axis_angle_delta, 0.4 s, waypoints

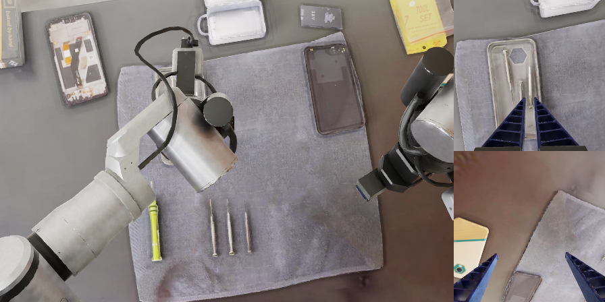R 338 -262 105, -13 1 -99, -40 91 6, 103. L 495 21 40, 42 -6 -91, -14 -99 1, 15. Camera 155 20 1117, 25 -4 -97, -15 -99 0

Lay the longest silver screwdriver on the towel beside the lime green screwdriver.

right position: 0.0 0.0 0.0; rotation: -0.98 0.13 -0.14 0.2; gripper: 10.3
left position: 0.8 -0.2 -2.1; rotation: 0.67 0.23 -0.71 0.3; gripper: 1.4
